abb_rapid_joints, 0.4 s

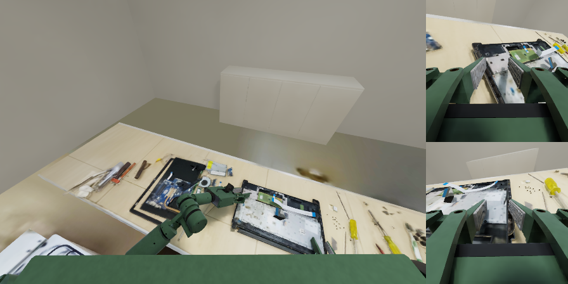R joints 71 -45 4 108 -82 -94 -50, 269 -413 39, 91 -17 -37, -24 -96 -14, 44. L joints -88 -113 144 -87 5 48 -9, 488 -145 45, 40 -74 -55, -73 -62 30, 44. Torso joints 265. Base. Camera 111 2 724, 75 1 -66, 0 -100 -1
T_ROB_R: MoveAbsJ [70.5,-44.8,3.6,107.7,-81.9,-94.2,-49.7], vmax, fine, tool0;
T_ROB_R: g_MoveTo 43.9;
T_ROB_L: MoveAbsJ [-88.3,-112.9,144.4,-87.0,4.9,48.4,-9.4], vmax, fine, tool0;
T_ROB_L: g_MoveTo 43.7;
Set_torso [264.7];
Set_base [0.0,0.0,0.0];

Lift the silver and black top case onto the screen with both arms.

T_ROB_R: MoveAbsJ [70.3,-44.3,3.5,108.7,-82.3,-94.1,-50.0], vmax, fine, tool0;
T_ROB_R: g_MoveTo 41.8;
T_ROB_L: MoveAbsJ [-88.5,-113.0,144.4,-87.4,4.4,49.2,-9.5], vmax, fine, tool0;
T_ROB_L: g_MoveTo 42.1;
Set_base [0.0,0.0,-0.1];
